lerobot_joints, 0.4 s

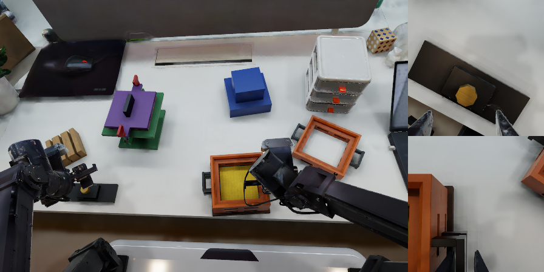R joints 52 81 47 -34 23 42, 238 -111 69, 51 4 -86, 8 -100 1, 18. L joints 31 59 43 -53 1 1, 190 422 91, 28 16 -95, 50 -86 1, 47. Camera -11 -9 742, 48 12 -87, 6 -99 -11
{"right_j1.pos": 51.8, "right_j2.pos": 80.7, "right_j3.pos": 47.3, "right_j4.pos": -33.9, "right_j5.pos": 23.1, "right_j6.pos": 42.4, "right_grip.pos": 20, "left_j1.pos": 31.4, "left_j2.pos": 58.8, "left_j3.pos": 43.3, "left_j4.pos": -53.0, "left_j5.pos": 1.1, "left_j6.pos": 1.4, "left_grip.pos": 54}

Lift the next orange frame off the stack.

{"right_j1.pos": 51.9, "right_j2.pos": 80.8, "right_j3.pos": 47.0, "right_j4.pos": -33.7, "right_j5.pos": 22.7, "right_j6.pos": 42.3, "right_grip.pos": 0, "left_j1.pos": 31.4, "left_j2.pos": 58.8, "left_j3.pos": 43.3, "left_j4.pos": -53.0, "left_j5.pos": 1.1, "left_j6.pos": 1.4, "left_grip.pos": 55}
